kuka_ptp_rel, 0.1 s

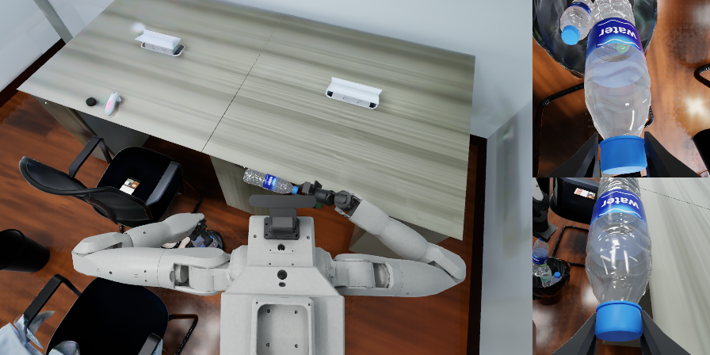R joints -6 -67 18 148 -45 -35 18, 354 -66 93, 39 82 -42, 92 -30 26, 31. L joints 35 85 -86 -122 -42 17 66, 271 435 -279, 0 31 -95, -79 59 19, 36. Camera -151 24 1142, 47 3 -88, 3 -100 -2

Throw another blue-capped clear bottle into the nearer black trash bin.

R: GRIP(0.0)
L: PTP_REL {A1 -3.20, A2 -0.76, A3 1.97, A4 0.64, A5 -0.98, A6 1.50, A7 -0.50}
L: GRIP(0.0)
